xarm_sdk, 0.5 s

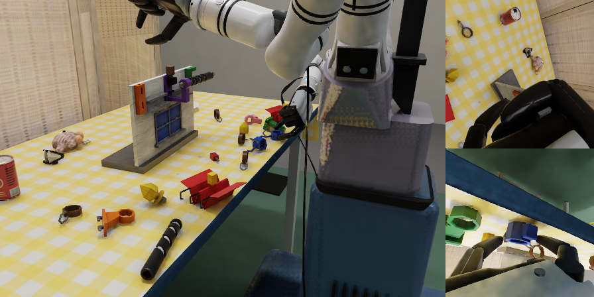R 226 -214 22, 68 23 -70, -46 87 -16, 44, tips -7 68 134, -6 132 141, -14 89 85, -32 88 81, -51 93 79. L 364 265 338, 66 -14 -73, 66 -36 66, 29, tips 13 70 134, 15 122 140, 20 86 84, 37 87 77, 56 94 73. Camera -49 878 391, 36 -86 -35, -92 -39 0
right.set_servo_cartesian([226.4, -214.2, 22.2, -166.8, 44.2, -142.7])
right.set_gripper_position(358)
right.move_thumb(-6.8, 67.7, 134.5)
right.move_index(-5.8, 131.9, 141.5)
right.move_middle(-13.9, 88.6, 85.4)
right.move_ring(-31.9, 88.0, 81.1)
right.move_little(-51.1, 93.5, 78.7)
left.set_servo_cartesian([363.9, 264.9, 337.7, 137.9, -8.3, 68.8])
left.set_gripper_position(237)
left.move_thumb(13.1, 69.8, 133.8)
left.move_index(15.5, 121.7, 140.2)
left.move_middle(20.2, 86.1, 83.8)
left.move_ring(37.4, 87.4, 77.2)
left.move_little(55.5, 94.1, 72.5)

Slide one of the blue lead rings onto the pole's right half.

right.set_servo_cartesian([231.2, -213.8, 16.5, -166.4, 44.3, -142.6])
right.set_gripper_position(0)
right.move_thumb(-7.0, 71.9, 133.8)
right.move_index(-5.6, 128.0, 140.6)
left.set_servo_cartesian([363.9, 264.7, 337.7, 137.9, -8.3, 68.8])
left.set_gripper_position(273)
left.move_thumb(13.1, 70.0, 133.7)
